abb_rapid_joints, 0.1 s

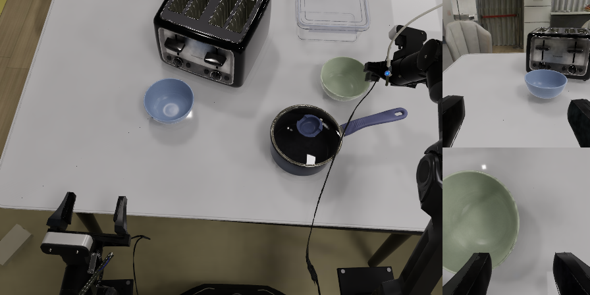R joints -14 125 -110 11 58 -6, 528 -347 117, 39 10 -91, -10 -98 -15, 48. L joints -6 0 3 -1 6 3, 183 291 184, 100 -4 -7, -4 -100 -4, 82. Camera -13 32 903, 40 2 -91, 2 -100 -1
T_ROB_R: MoveAbsJ [-13.7,125.2,-110.4,11.4,58.0,-5.7], vmax, fine, tool0;
T_ROB_R: g_MoveTo 48.3;
T_ROB_L: MoveAbsJ [-6.0,-0.1,2.9,-1.4,5.9,2.9], vmax, fine, tool0;
T_ROB_L: g_MoveTo 81.8;

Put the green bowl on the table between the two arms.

T_ROB_R: MoveAbsJ [-13.7,125.7,-110.6,11.4,57.8,-5.5], vmax, fine, tool0;
T_ROB_R: g_MoveTo 47.2;
